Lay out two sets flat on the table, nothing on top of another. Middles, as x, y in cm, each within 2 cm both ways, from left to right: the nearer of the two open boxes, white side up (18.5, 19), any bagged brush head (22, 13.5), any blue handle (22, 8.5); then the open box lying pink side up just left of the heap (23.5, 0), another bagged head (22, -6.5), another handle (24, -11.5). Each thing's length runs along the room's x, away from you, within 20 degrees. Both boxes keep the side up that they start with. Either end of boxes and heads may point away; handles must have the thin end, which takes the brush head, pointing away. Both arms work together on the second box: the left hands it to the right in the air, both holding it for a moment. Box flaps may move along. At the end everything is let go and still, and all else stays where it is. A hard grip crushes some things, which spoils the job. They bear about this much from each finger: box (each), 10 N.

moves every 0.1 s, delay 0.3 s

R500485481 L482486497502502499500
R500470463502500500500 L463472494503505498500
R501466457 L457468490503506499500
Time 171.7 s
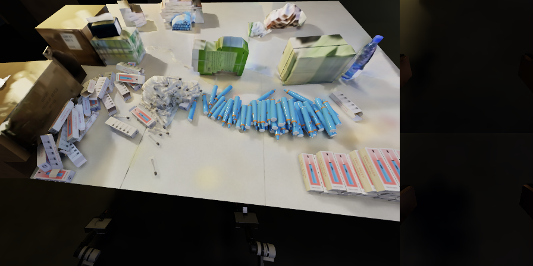C558 R556794285505567574600498495074e553756144 L318809276501569572600501497074e306759137 E500521

R501466456501500501500 L457467489503506500500
R501465457502500501500 L457468487502506501500
R502466457 L458468486501506502500
R502466457502500501500 L460468485501507502500
R501466458 L462468485501507503500
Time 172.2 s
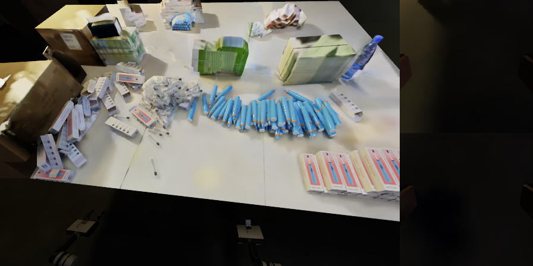C558 R555780267504566575600499495074e555758131 L302796274509566575599498489074e283753134 E500521

R501466457502500500500 L465468485500507504500
R501465457 L468468486500507505500
R502464478501498502500 L471465481498506505500
R501477495501500500500 L485479487497503503500
R501473501501500500500 L486475485496504502500e475443495
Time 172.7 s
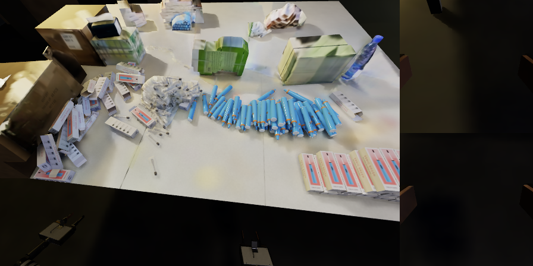C558 R555759242504563578600500495074e559755113 L279776267516564575597503476074e250731128 E500521

R498479498499501500500 L490480489497503501500e482451496
R501472501500500500500e507473503 L487475485496504503500
R498478499500500500500e503475498 L491480489498503502500
R501473501500500500500 L488475485497504503500
R498479499500501500500 L491481489497502502500
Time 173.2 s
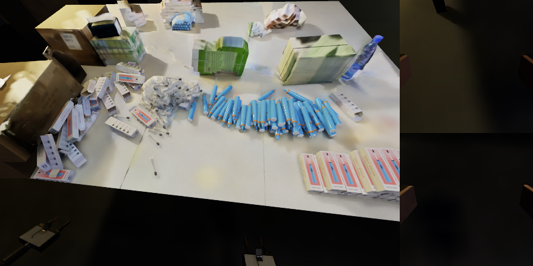C558 R555746238503562578600500496074e561746109 L270764260518569570595507469074e236706125 E500521

R501472502501500500500 L489475486496503503500
R498479499500500500500 L493479490497503502500
R501472501500499500500 L491475486496504503500
R499479499499500500500 L493481490498503502500
R501472502501500500500 L492476487497504502500
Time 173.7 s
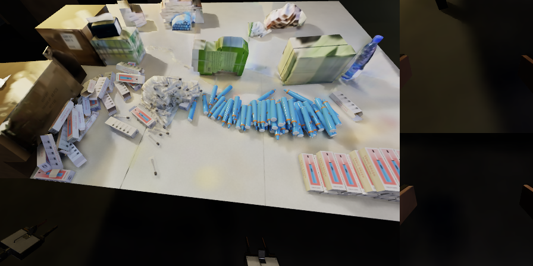C558 R555734238503562579600500496074e562734109 L264752254519573565592509463074e229682124 E500521

R498478499500501500500 L494481490497503502500e492457502
R501473501500500500500 L493476487496504503500
R498478499500500500500 L495481490497503502500
R503484505504500501500 L496487494498504503500
R505488511507498504500 L494484495498507504500
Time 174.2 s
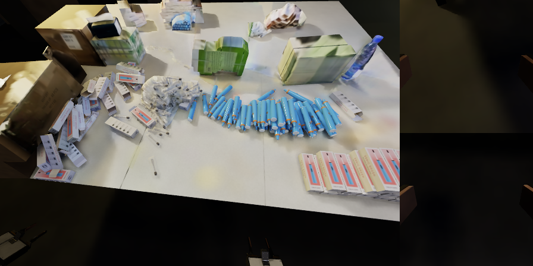C558 R555722238503562578600500496074e562723109 L260741248520577561589511456074e225661124 E500521

R511490508508497503500 L495484494497509505500
R513490502509497503500 L497484494496509505500
R514489494508497503500 L500482497496510505500
R515488489508497503500 L501480499496511505500
R517486485508497503500 L504478500496512505500
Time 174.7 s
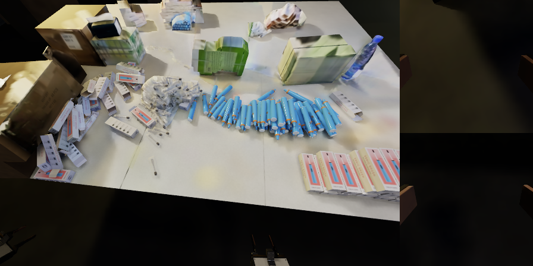C558 R558714242498553585600505499074e567715104 L257732245520581554582516445074e222646126 E500521

R518485482507497504500 L507476501496513504500
R519482480505498504500 L510473501496514504500
R520481478504498505500 L512472502495515505500
R520480478502498506500 L515471502495516505500
R522481477500499506500e523466473 L517469502495516505500
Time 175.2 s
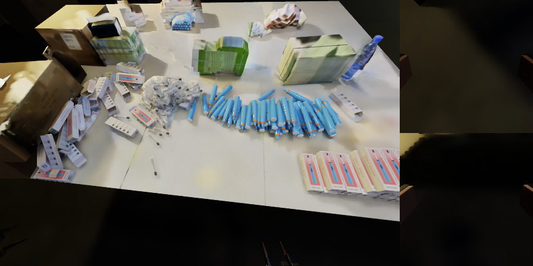C558 R566705235490538592599511506074e579703086 L259721243524587543566518427074e220639132 E500521

R522479478499499506500e521466475 L519469501495516505500
R522480479498499506500 L520469500495517505500
R522479480496499506500 L521469499494517505500
R522480479494499507500 L522469499494516505500
R521480480492498506500 L522471498495516506500
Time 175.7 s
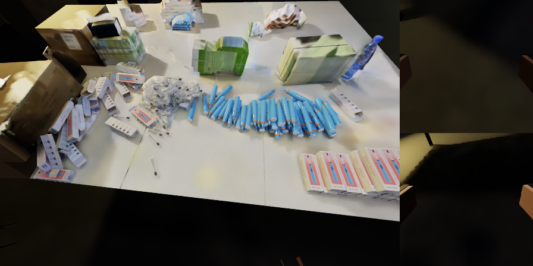C558 R576694222484534593597522509074e591686071 L267705243525593526539515409074e219629145 E500521

R521480480490498505500 L522473497495517506500
R517480482489498503500 L523474496495517506500
R513480484488496502500 L524474496495517506500
R508480489486495500500 L525476496495517506500
R504480492485495499500 L525477496496517506500e515475531
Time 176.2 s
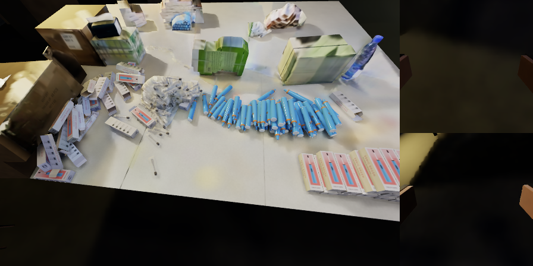C558 R586684212477543587594534508074e601669064 L278692241521597510511508401074e222615160 E500521

R496479497485494497500 L526477497496517506500e516478530
R491479503485494495500 L528480497496517505500
R485479508486493493471 L529479499497518505480
R481478512487492491471e532461563 L529478500498518505480
R478478516488493490488e527458572 L529478504499518505492
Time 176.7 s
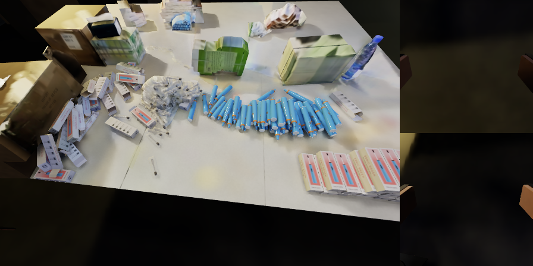C558 R588673206469566568593537506074e620644075 L293677238510599496475499403074e231597178 E500521

R476475521490494489500 L530477507499518505500
R474475523491495489500 L532475510499518504500
R473474525492496489500 L533474512500518503500e532478526
R471472527493497489500 L535472514500518502500e533481525
R470470528494498490500 L537472515500519502500
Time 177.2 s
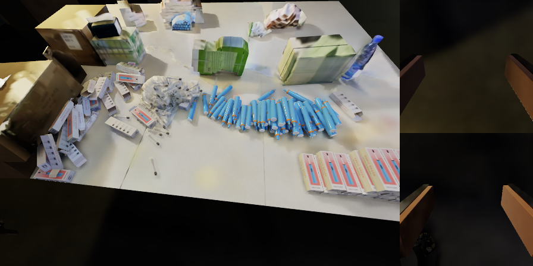C558 R578661214475585546597523509047e635620109 L309665239499600492444492417056e246581192 E500521

R468469528494499491500 L538470517501519501500
R466468529495500491500e467443561 L538469518501518501500
R465468529496502492500e461445554 L539469519501518500500
R465467528496503493500 L540468519502518499500
R463467526495503495500 L539468519502518499500
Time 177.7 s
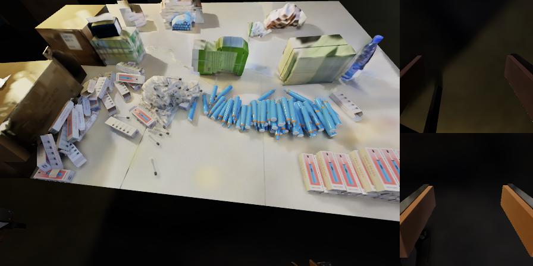C558 R563646229490594533599507510047e630593148 L328650246493600494419491441055e265570203 E500521

R463468526495504496500 L539469520501518498500
R462469525496505497500 L540469520501518497500
R461468524496505497500 L540469519502518497500
R461468522496506499500 L539469518502518497500
R460468521496506500500 L539469517502517496500
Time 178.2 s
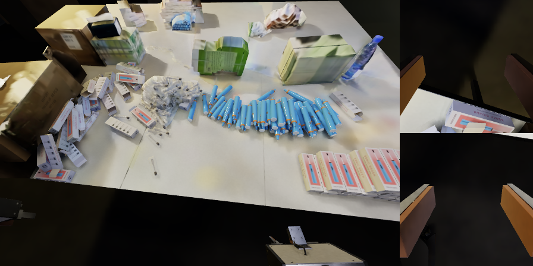C558 R545628244501597524600498502047e608571174 L350632256495600499404495472055e285563210 E500521

R477482512498503500500 L523483510501509497500
R493496503 L506496502
hold
hold
E500625
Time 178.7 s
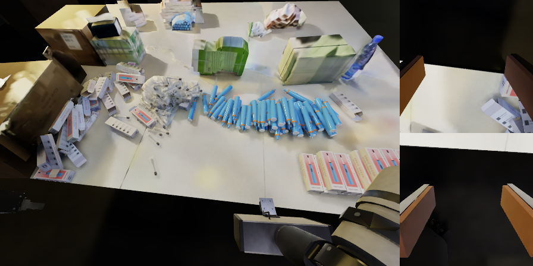C558 R529615254505598518600496495047e588561188 L366619263501600503400501497055e300560213 E500521

E500625
E500583
E500523
hold
hold
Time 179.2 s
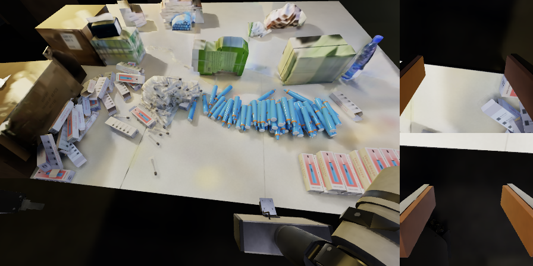C558 R529615254504598518600496494047e588561188 L366619263501600503400501497055e300560213 E500542

B505499499
B510497500
B514496500
B518495500
B519494500
B520494501
B520494501
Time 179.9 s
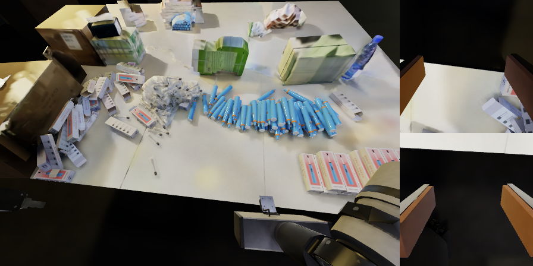C558 R530615256504598518600497494047e588561190 L366619264501600503400501497055e300560215 E500546

B520494501
B520494501
B520494501
B520494501
B519494501
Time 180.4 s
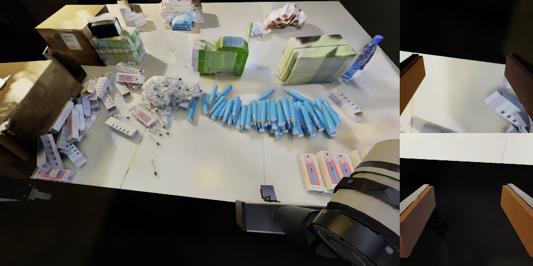C558 R531615262504598518600497494047e590561196 L368619270501600503400501497055e302560220 E500546

B519494501
B519494501
B520494501
B520494501
B520494501
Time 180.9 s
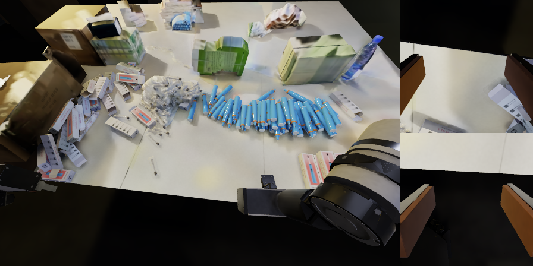C558 R533615267504598518600497494047e591561201 L370619275501600503400501497055e303560225 E500546

B520494502
B520494502
B520494501
B520494501
B519494501
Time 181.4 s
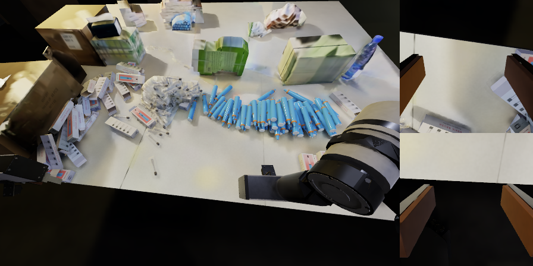C558 R534615274504598518600497495047e593561208 L371619282501600503400501497055e305560231 E500546

B519494501
B519494502
B520493502
B520493501
B520493501
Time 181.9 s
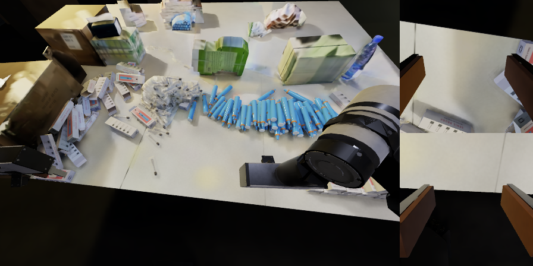C558 R536615280504598518600497495047e595561214 L372619287501600503400501497055e306560237 E500546

B520494501
B520494501
B520494501
B520494502
B519494502
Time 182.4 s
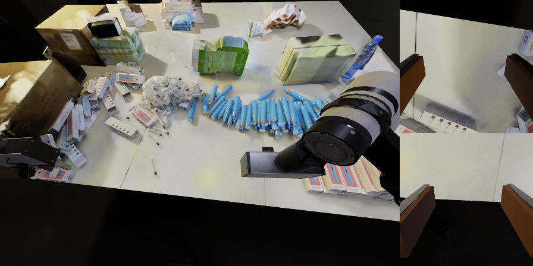C558 R537615286504598518600497495047e596561220 L374619293501600503400501496055e308560242 E500546

B519494502
B519494501
B519494501
B520494501
B520494501
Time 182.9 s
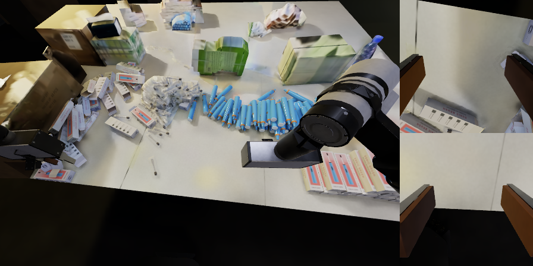C558 R538615292504598518600497495047e598561226 L375619298501600503400501496055e309560248 E500546

B520494501
B520494502
B520494502
B520493501
B520493501
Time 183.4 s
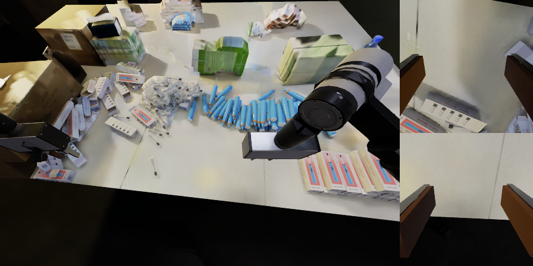C558 R540615298504598518600497496047e599561232 L376619304501600503400501496055e311560253 E500546

B520493501
B519494501
B519494502
B519494501
B519494501
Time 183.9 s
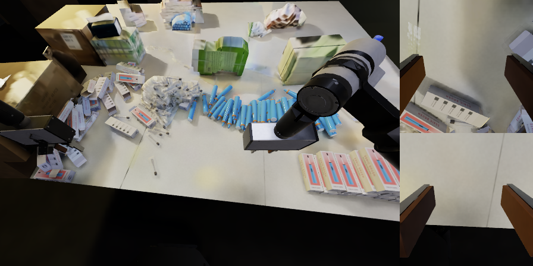C558 R541615304504598518600497496047e601561239 L378619310501600503400501496055e312560259 E500546

B520494502
B520494502
B520494501
B520494501
B520494501
